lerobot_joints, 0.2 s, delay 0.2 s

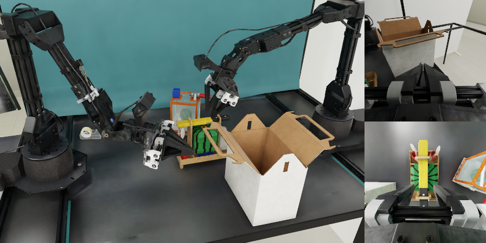R joints -4 3 18 2 44 -6, 19 -21 168, -1 44 -90, 100 2 0, 40. L joints -28 1 61 -2 -52 2, -185 99 175, -43 -89 -16, -90 44 -1, 0. Camera -811 277 627, 84 -21 -49, -24 -97 0
{"right_j1.pos": -3.7, "right_j2.pos": 2.8, "right_j3.pos": 17.6, "right_j4.pos": 2.5, "right_j5.pos": 43.7, "right_j6.pos": -5.5, "right_grip.pos": 66, "left_j1.pos": -27.8, "left_j2.pos": 0.5, "left_j3.pos": 60.6, "left_j4.pos": -1.9, "left_j5.pos": -51.9, "left_j6.pos": 1.6, "left_grip.pos": 0}

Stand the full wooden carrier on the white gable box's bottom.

{"right_j1.pos": -3.7, "right_j2.pos": 2.8, "right_j3.pos": 17.7, "right_j4.pos": 2.5, "right_j5.pos": 43.7, "right_j6.pos": -5.5, "right_grip.pos": 68, "left_j1.pos": -28.6, "left_j2.pos": 6.0, "left_j3.pos": 57.3, "left_j4.pos": -2.0, "left_j5.pos": -55.0, "left_j6.pos": 0.9, "left_grip.pos": 0}
